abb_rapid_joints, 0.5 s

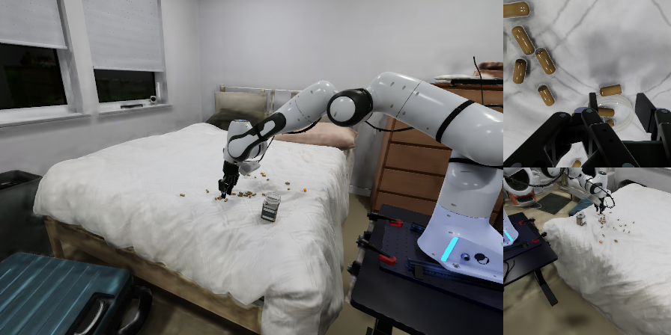R joints -4 69 2 -60 2 139 -10, 803 -17 50, 16 6 -99, -7 100 5, 43. Camera 172 800 564, 49 -80 -35, -84 -53 4
MoveAbsJ [-3.7,69.0,2.4,-60.1,1.7,138.7,-9.6], vmax, fine, tool0;
g_MoveTo 42.6;

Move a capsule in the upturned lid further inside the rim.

MoveAbsJ [-3.6,70.4,2.1,-60.5,1.5,140.2,-9.1], vmax, fine, tool0;
g_MoveTo 38.4;
